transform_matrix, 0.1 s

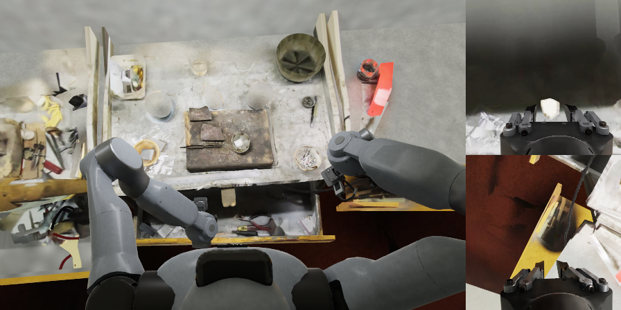R 319 -418 190, 7 -52 -85, 91 39 -16, 21. L 279 95 -205, 27 1 -96, 2 -100 0, 45. Camera 44 2 1150, 34 -1 -94, -3 -100 0
right matrix: -0.414 0.907 0.074 0.319 0.759 0.389 -0.522 -0.418 -0.503 -0.160 -0.850 0.190; gripper: 0.021
left matrix: 0.964 0.025 0.265 0.279 0.023 -1.000 0.007 0.095 0.265 -0.001 -0.964 -0.205; gripper: 0.045

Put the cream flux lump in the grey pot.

right matrix: -0.414 0.907 0.075 0.319 0.759 0.390 -0.522 -0.418 -0.503 -0.159 -0.850 0.190; gripper: 0.020
left matrix: 0.965 0.022 0.263 0.279 0.021 -1.000 0.006 0.095 0.263 -0.001 -0.965 -0.208; gripper: 0.046
